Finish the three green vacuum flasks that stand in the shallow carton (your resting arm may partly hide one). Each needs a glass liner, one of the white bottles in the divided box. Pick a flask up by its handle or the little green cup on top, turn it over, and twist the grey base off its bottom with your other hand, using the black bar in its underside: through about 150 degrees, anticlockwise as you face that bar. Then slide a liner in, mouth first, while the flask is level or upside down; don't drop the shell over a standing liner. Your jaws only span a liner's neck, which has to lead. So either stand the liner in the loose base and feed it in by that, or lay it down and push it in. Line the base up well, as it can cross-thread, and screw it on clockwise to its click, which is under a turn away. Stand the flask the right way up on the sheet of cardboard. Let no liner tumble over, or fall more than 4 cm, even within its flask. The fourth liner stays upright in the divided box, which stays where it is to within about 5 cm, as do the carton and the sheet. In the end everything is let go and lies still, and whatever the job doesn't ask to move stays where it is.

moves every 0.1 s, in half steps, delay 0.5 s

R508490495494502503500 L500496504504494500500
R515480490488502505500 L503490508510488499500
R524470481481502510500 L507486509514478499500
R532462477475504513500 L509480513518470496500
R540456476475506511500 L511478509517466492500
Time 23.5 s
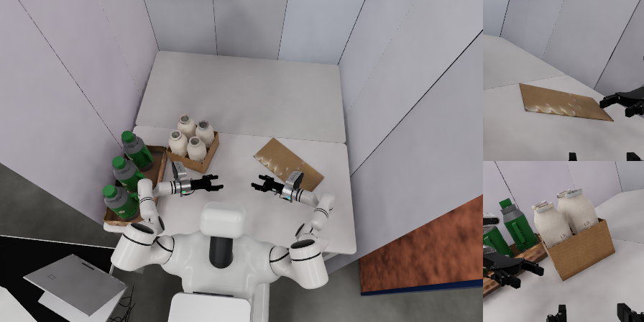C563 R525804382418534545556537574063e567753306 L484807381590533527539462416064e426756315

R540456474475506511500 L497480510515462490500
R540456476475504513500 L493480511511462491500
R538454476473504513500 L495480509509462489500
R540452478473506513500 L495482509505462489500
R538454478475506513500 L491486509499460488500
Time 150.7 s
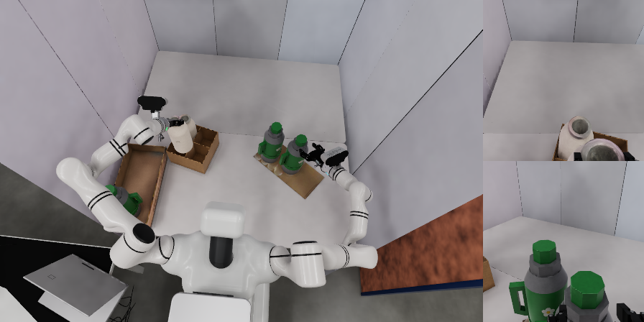C563 R579768407461545581590500543062e598737288 L439748425511576564599494491052e390687336

L543500468494492497490
L541508468492492497490
L546514459489482495490
L561514450489484493490
L545508465494492497490
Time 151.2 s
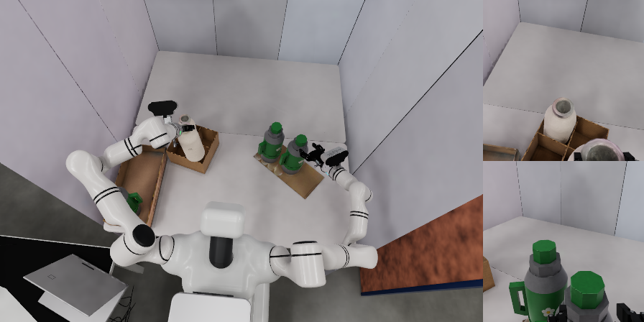C563 R579768407461545581590500543062e598737288 L450747415507580560599487505052e398685341

L539514468494492499490
L544522459492484497490
L559524452489484493490
L541516468492492497490
L537518468492490499490e546518514
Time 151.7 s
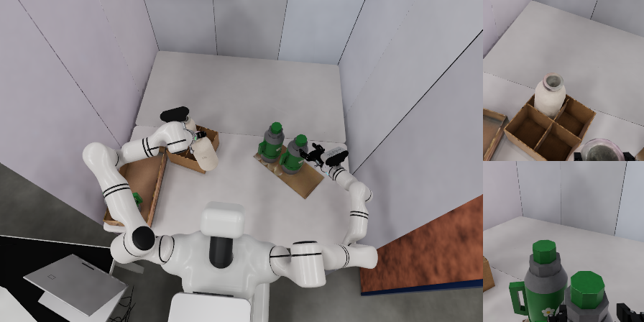C563 R579768407461545581590500543062e598737288 L462749406505584555597482519052e408684347

L542522462491482495490e556520514
L559528452489484493490
L539518468494492497490
L537520468494492499490
L543524464492484497490
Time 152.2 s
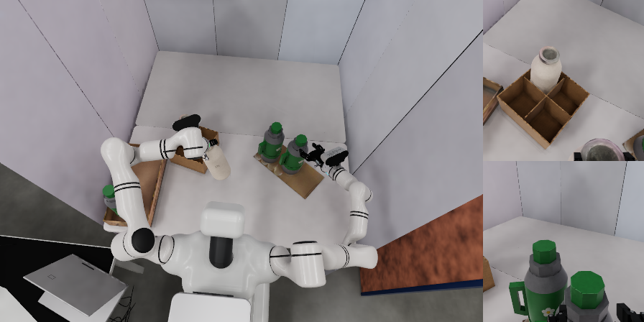C563 R579768407461545581590500543062e598737288 L473752398502587550592480532052e419685351

L558528454489484495490
L537520468494490497490
L535522468494490499490
L543528464492484497490
L556534454489484495490
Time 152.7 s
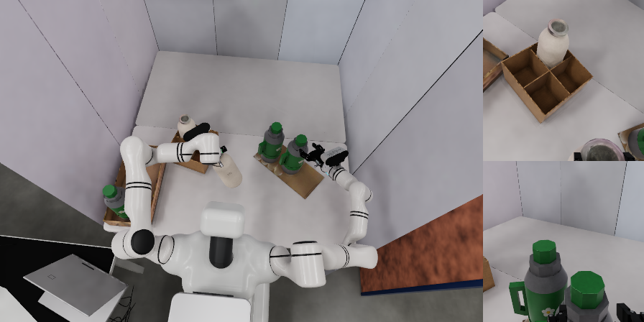C563 R580768407461545581590500543062e598737288 L484757389500590544585477547052e431689354

L535524468494490497490
L531528469494490499490
L537536466494482497490
L548542457492482497490
L533528471494490499490
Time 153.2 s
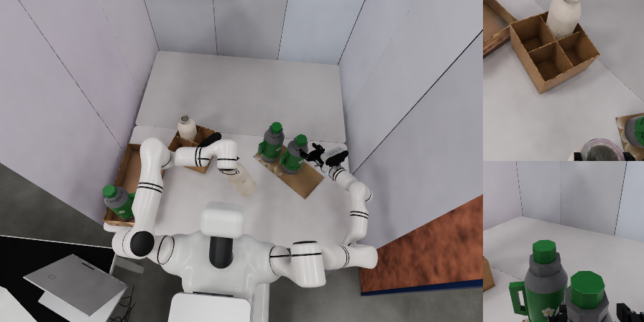C563 R580768407461545581590500543062e598737288 L496763381500593538576476560052e444692353

L529532471496490498490e537530486
L533544467496482498490e542536482
L540556456492482499490
L527536469494490499490
L518540476495492494490
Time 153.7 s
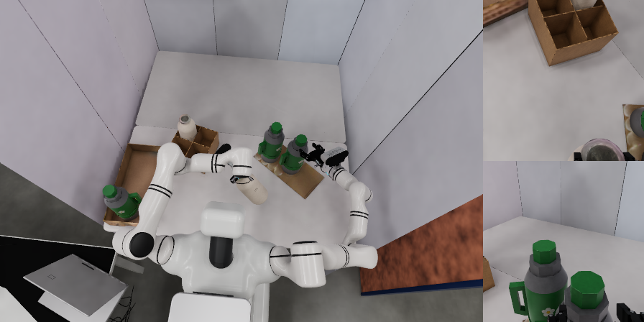C563 R580768407461545581590500543062e598737288 L506771373499595532566477571052e455696351

L514556478495488492490
L484560485492494485490
L454550501494500479490
L451530511497498488490
L451528513497498488490
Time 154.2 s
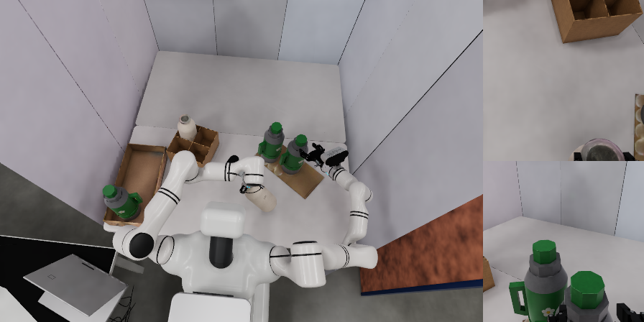C563 R580768407461545581590500543062e598737288 L514780366498596528555478580052e462703347

L449532511496502480490
L431538515496500480490
L433544515496498478490
L439548512496498476490
L441548510494498479490
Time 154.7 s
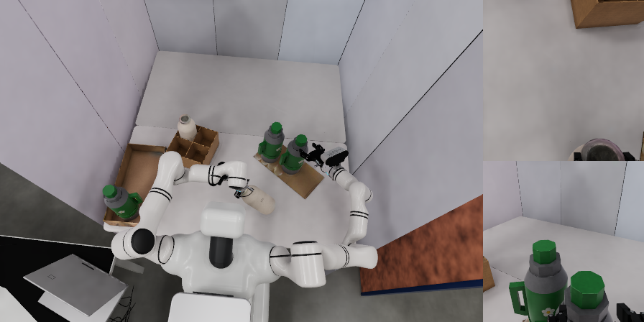C563 R580768407461545581590500543062e598737288 L509790365510596524550474583052e448712350

L444552508493498475490
L448558505493498471490e394548422
L458548500494498479490e427536437
L460552498492496477490
L462560500493498469490
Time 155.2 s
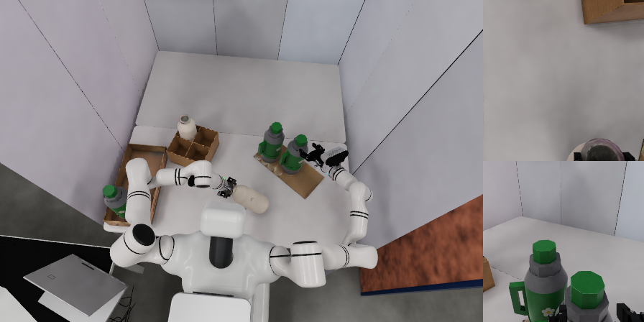C563 R580768407461545581590500543062e598737288 L496800369530593521546466582052e419722347

L468546499492492479490
L472546497490492477490
L479552496493502471490
L480544498490492477490
L491542491489492475490
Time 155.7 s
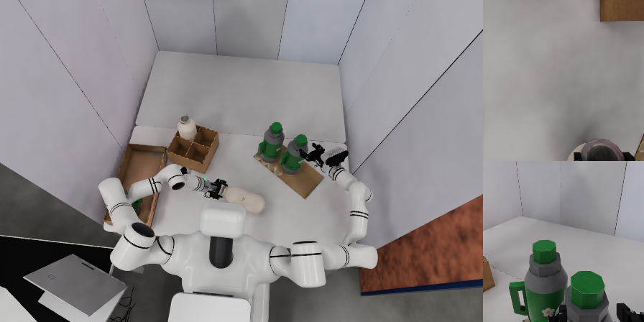C563 R580768407461545581590500543062e598737288 L488811371553583518540457581052e399731332

L497548490491498469490
L498546484487496473490
L508532481490498479490
L513514485493500489490
L513504489493500495490
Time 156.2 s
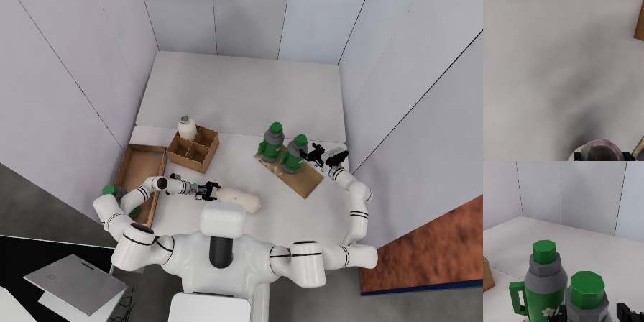C563 R580768407461545581590500543062e598737288 L480822373568571516531452582052e396739321

L511500491498502498514
L509500491498502498513
L507500491498502498511
L505500491
L506498495
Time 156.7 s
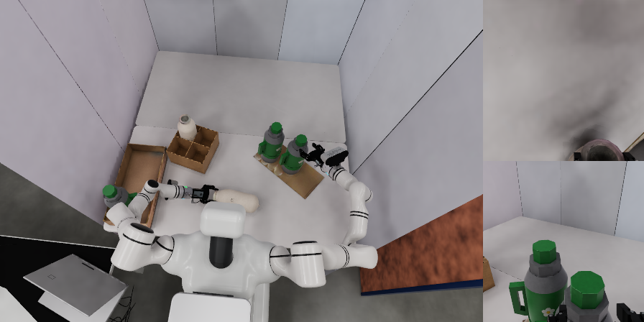C563 R580768407461545581590500543062e598737288 L478830373578560515521452585052e406748318

L504498496
hold
L494492497
L486486497
L478462498
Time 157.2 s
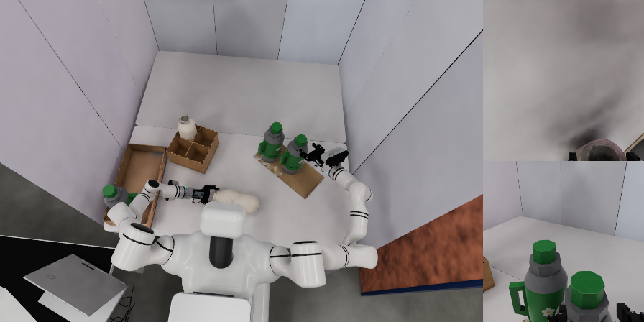C563 R580768407461545581590500543062e598737288 L479830372579560514521452585063e406748318

L478442496
L482444502
L484456504
L490478503e485494489
L490496503e497504490
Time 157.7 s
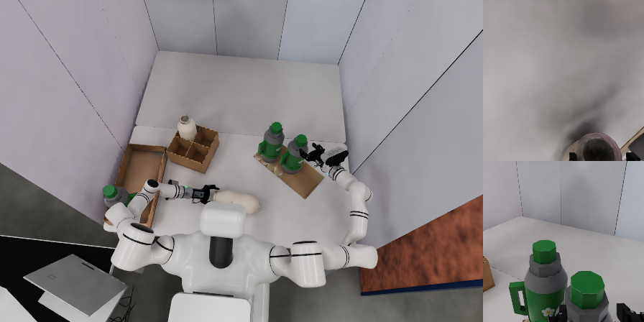C563 R580768407461545581590500543062e598737288 L479827371579559513521453586063e404747318

L496502496
hold
hold
hold
hold
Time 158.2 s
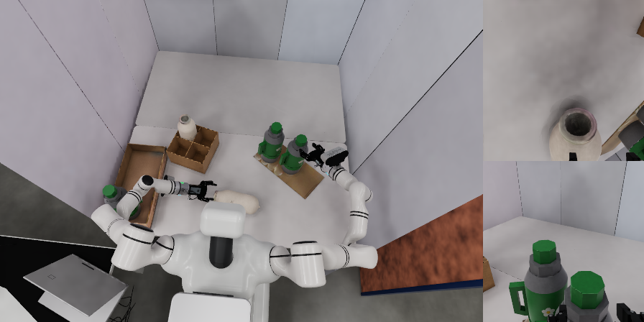C563 R580768407461545581590500543062e598737288 L477816371579560514521452585063e396742315

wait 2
L484494500499498508500
L468488497496498517500
L443482498494496525500
L429476497493494531500
L444478500498498524500
L444478502501498526500
L437476496497492532500
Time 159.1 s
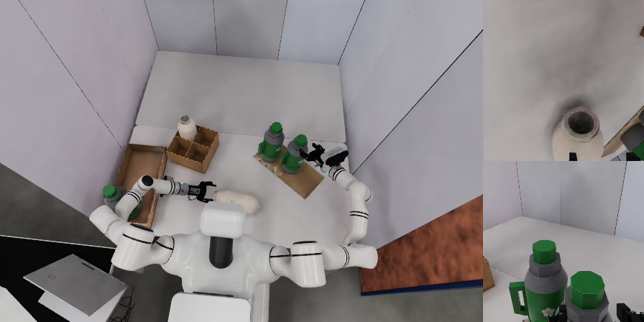C563 R580768407461545581590500543062e598737288 L476815370578561513521454586063e395742314

L452478503502498524500
L454478505503496526500e487458511
L443476498495488533500e490450519
L442474500498490536481
L444478504498488538481
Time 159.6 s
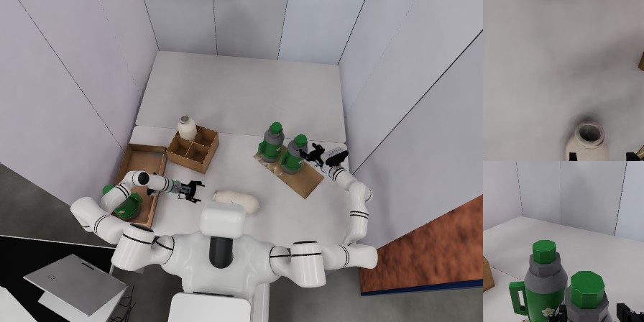C563 R580768407461545581590500543062e598737288 L463811368562577512525466591063e384728316

L454480503498490538488
L460480506498490536500
L466486505495488535500
L468488505495488535500
L474490505493488535500
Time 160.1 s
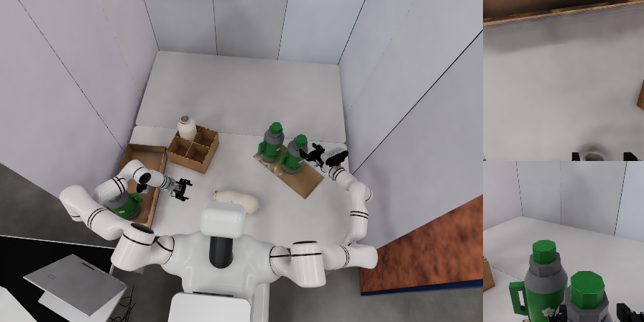C563 R580768407461545581590500543062e598737288 L447805367534593514522478595052e381714322

L477492506491488535500
L479494506491488535500
L480494500491488535500
L480494498491490535500
L478494498493490533500
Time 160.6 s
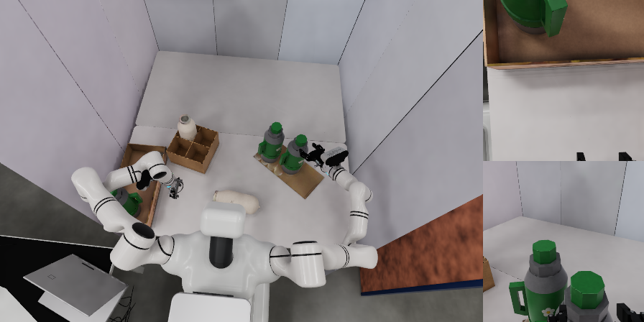C563 R580768407461545581590500543062e598737288 L436802367500599511513489599045e390708335

L476494496493488535500
L473494495493486535500
L473492495493486535500
L471492493494488537500
L471490491494488537500
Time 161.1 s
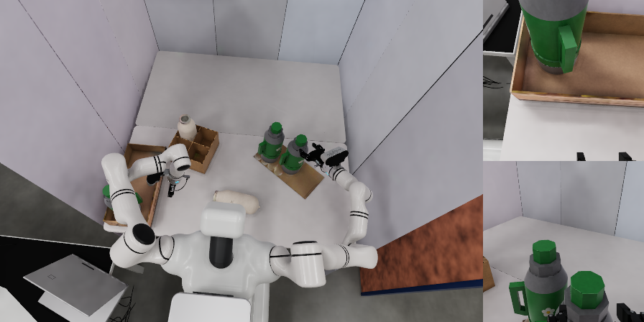C563 R580768407461545581590500543062e598737288 L428800368468595501502499600045e408709347

L471490493495488533500
L483494496498494520500
L487496495500496516500
L481494496498494518500
L483494496498494518500
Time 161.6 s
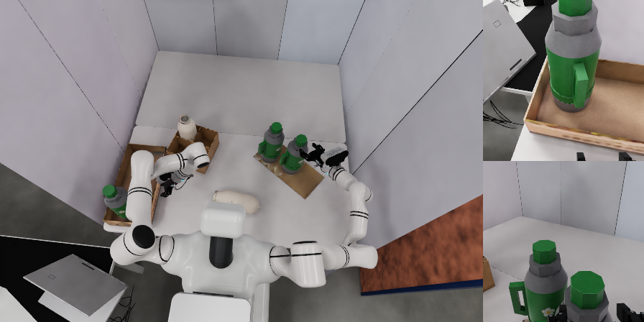C563 R580768407461545581590500543062e598737288 L418798366439579490488503599045e426713352

L490494497499496514500
L492496499499498510500
L490494499499496510500
L490496497499496512500
L490496497501496512500
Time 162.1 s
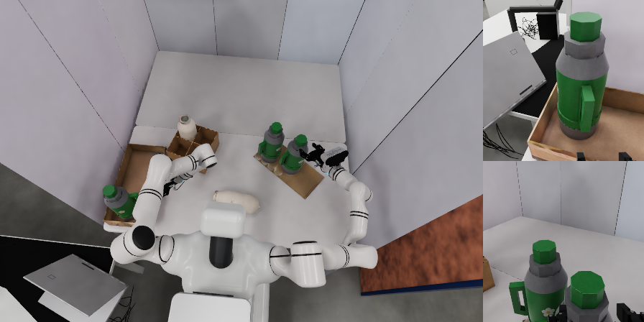C563 R580768407461545581590500543062e598737288 L413797365426566483480502598045e437718351

L496498498501498508500
hold
L502500504
L502498504
L500498504
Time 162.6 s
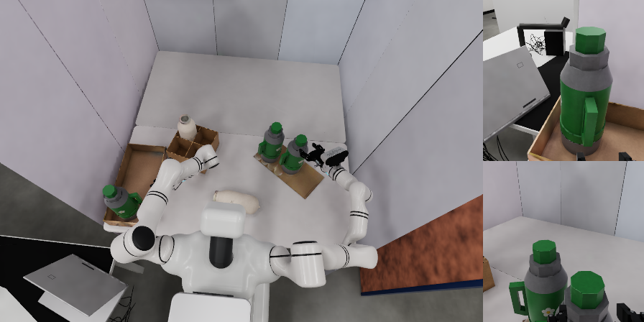C563 R580768407461545581590500543062e598737288 L409796364421558480476501597045e444721349

hold
hold
hold
hold
L483512496
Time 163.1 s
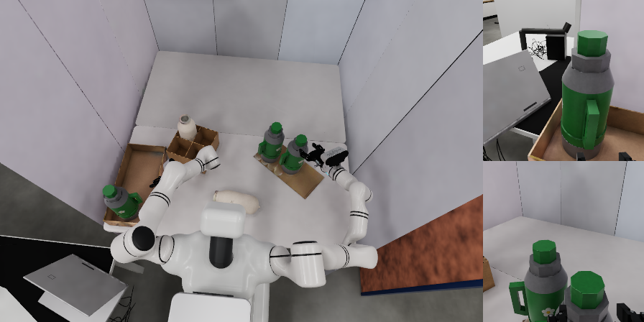C563 R580768407461545581590500543062e598737288 L409796363419555479475500597045e446723348

L467522491
L450534483498500500500
L440540482
L452532483498500498500
L456528484e453524491
L452532487e456528484
L454528483
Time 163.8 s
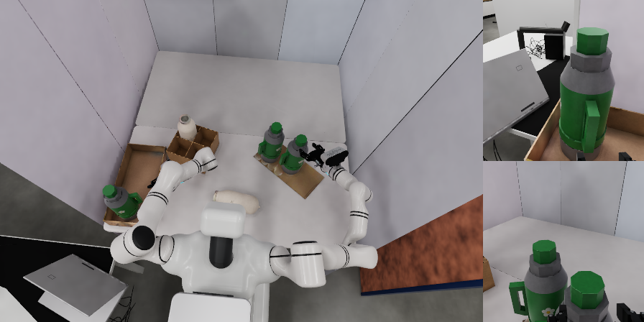C563 R580768407461545581590500543062e598737288 L405798363419555480476499597045e443724348

L470524485
L485512491500500500460
L493504495500500500460
L498502498500500500469
L498500498500500500486
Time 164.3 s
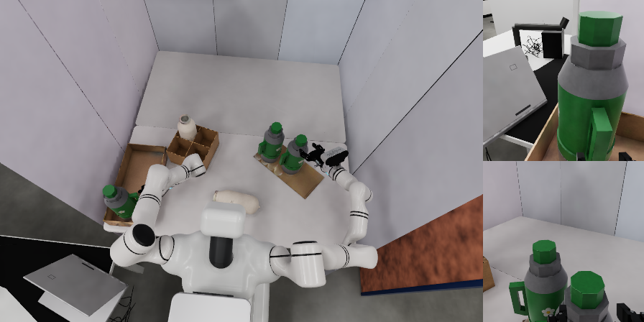C563 R580768407461545581590500543062e598737288 L393806360419556480476500597045e432729346

L498500498500500500485
L498500498500500500485
hold
hold
R493502493496498504500 L500484498
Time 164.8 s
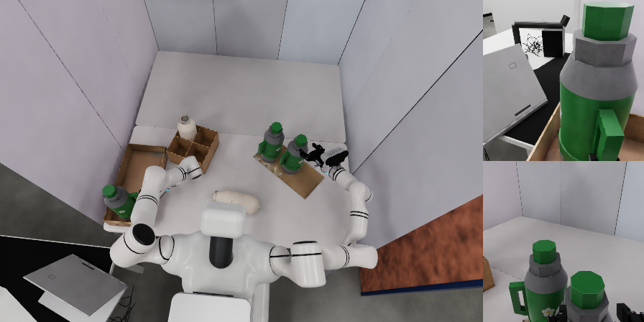C563 R580768407461545581590500543062e598737288 L390808359420556480476500597016e429730345

R484504483493498509500 L500468500
R476504476489498511500 L498442500
R471506469487496513500 L498428502500500500490
R475506472489496511500 L497432506
R471510471487498513500 L501438512501504486490
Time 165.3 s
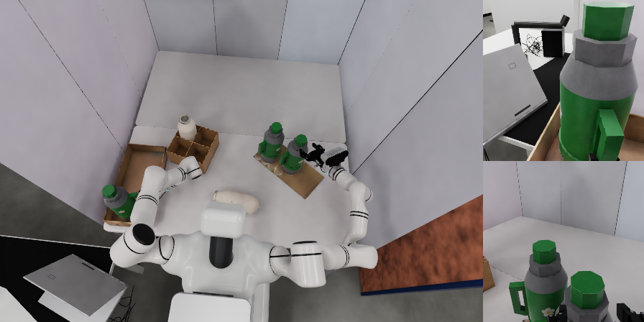C563 R579768406461545580590501544062e598737288 L390808359420556480476500597016e428729345

R462510464483496516500 L510440515501506474490
R458512462482494518469 L504438518505508469490
R458512464484494518469 L504444516505508465490
R456516466484496518479 L508448515502508464490
R455518468482496518495 L510450517505506465490
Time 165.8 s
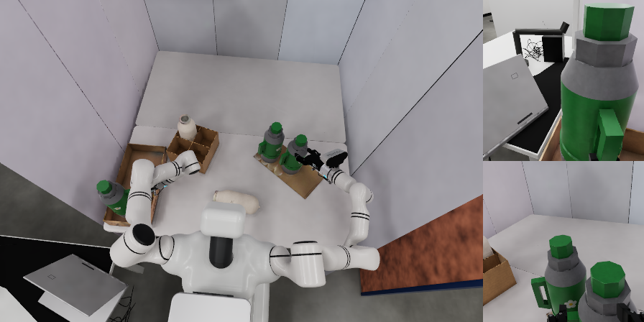C563 R573769400454548575588515545062e599737287 L391796359421559481477501597016e420721348

R453518469482494520500 L516454517505506465490e445430469
R453518471482494520500 L520456514502508464490e448434465
R451518473482496520500 L528460515504508463490
R449516475484496520500 L529464513505506465490
R451518475484494520500 L539472508502506464490
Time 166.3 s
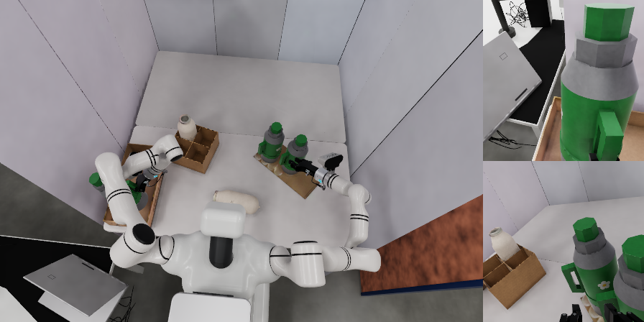C563 R562773391444551565583536544032e600736285 L396783363443581488486505599016e402704345

R451518473482494520500 L545476508502506464490
R449516473482496520500 L555486505502506464490
R449516473482496520500 L563492506502506464490
R453516473482494520500 L569500505502508464490
R453514473484494518500 L571506505502506464490
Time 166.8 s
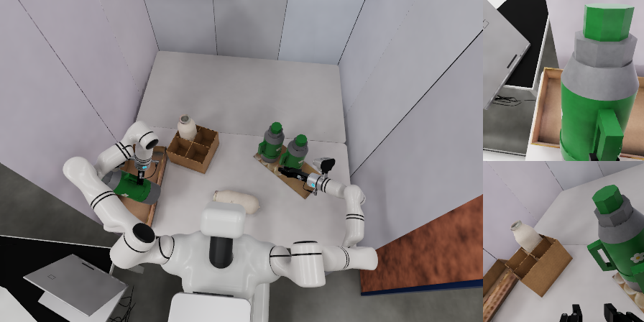C563 R551778384432550554573556540031e598738286 L404774367472596493497506600016e390692337

R468508483489496511500 L546506501500504476490
R470508481489498513500e482516504 L548512501500504476490
R464510478485498516500e478520504 L565516506503506470490
R468510481489496511500 L553514503502504476490
R468510481489496513500 L551516503502506476490e497544494
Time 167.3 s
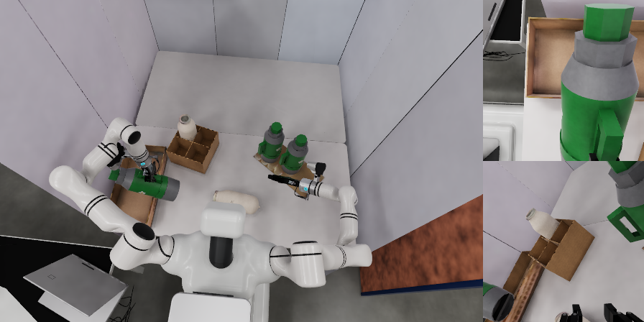C563 R540782377423546545562572533031e595741288 L418771369501600496505504600016e385691331

R459512474486496518500 L565522508503508466490e499558492
R470508481489496511500 L548518501500504476490
R468508483489498513500 L544518502500504476490
R459510476486496518500 L561522508503510466490
R450516467482494520500 L573532507502508460490
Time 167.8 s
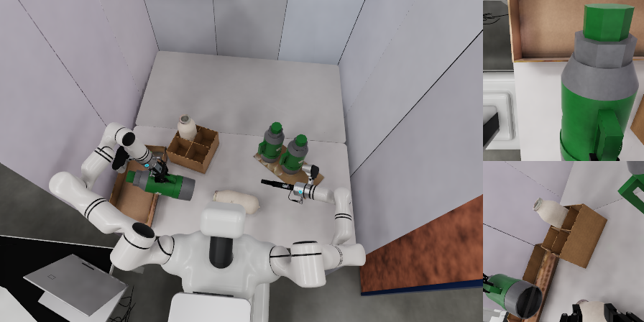C563 R532784372417541537551582525031e591744289 L432774370526597497511500599016e383698328

R453512475484496518500 L571530503500506462490
R468506483489498513500 L548516501500502476490
R479502490495498509500 L540512500500502480490
R485502493497498506500 L541512504502506478490
R485502493496498504500 L538514500500504480490
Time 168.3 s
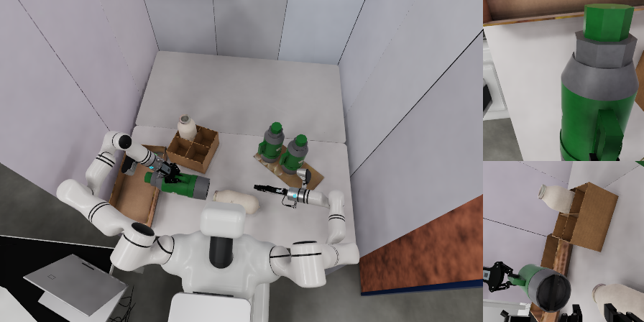C563 R523788366411534530539591516031e588747290 L445780372550587496518494598016e383710327

R487502495496498504500 L534508499500502484490
R489502495 L528502501501502486490
R494500497 L522502502501502488490
R496500498 L520502500501502490490
R496498498 L522500500499502490490
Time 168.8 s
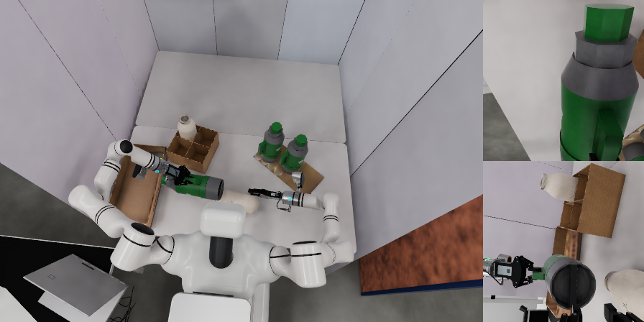C563 R517790362407528526531595509031e584749291 L455786373566575495520489597016e387721326

L520500500499502490490
L522498500501502490490
L520496500501502492490
L514494501
L508494501
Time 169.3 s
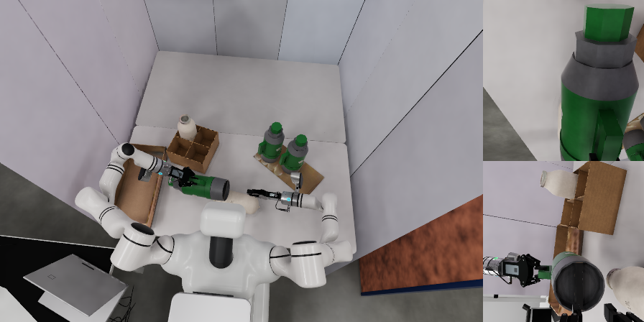C563 R516790361407527525530595509031e584750292 L460789373572569494521487597016e389726326

L508492501
L508492501
L508492501
L506494501
L504496500
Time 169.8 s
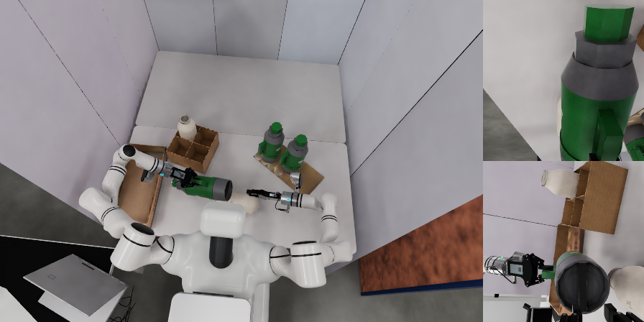C563 R516790361407527525530595509031e584750292 L462790372575566493521486597016e391728327

hold
hold
hold
hold
R484506506
R467512509
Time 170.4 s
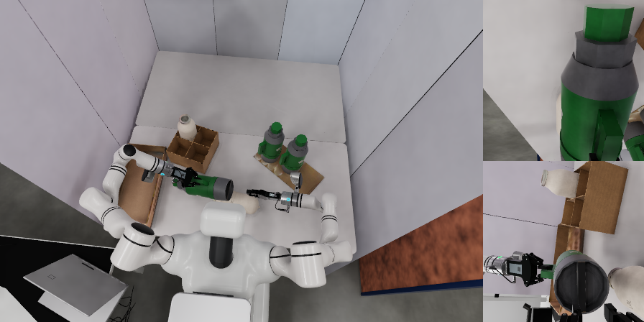C563 R515790361407527525529595509031e583750292 L463789373576565493521485597016e391728327

R445516512
R435518515
R447512511
R453512513500500498500
R455514513
R461508508
R469508509
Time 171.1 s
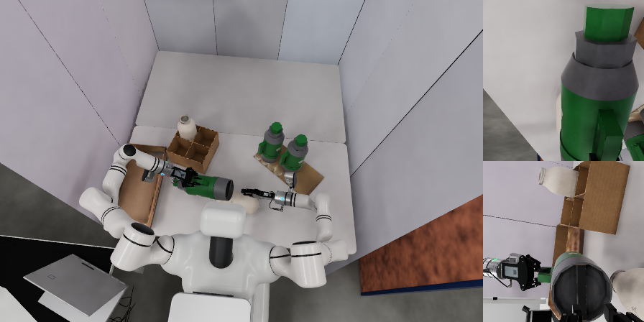C563 R508792363407527525530595508031e580752293 L463789373576565493521485597016e391728327

R475510509
R476508504
R484504504
R486504503
R488506503
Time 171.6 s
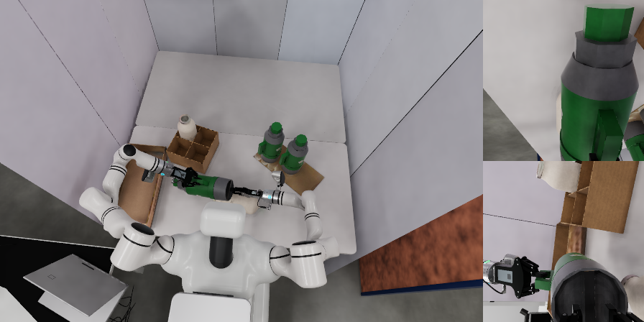C563 R497795366407527525530595508031e574754295 L463789373576565493521485597016e391728327

R486506503
R492504503e509494507
R496502500502500500468e511494505
R502500502502500500469
R502502502500500498481
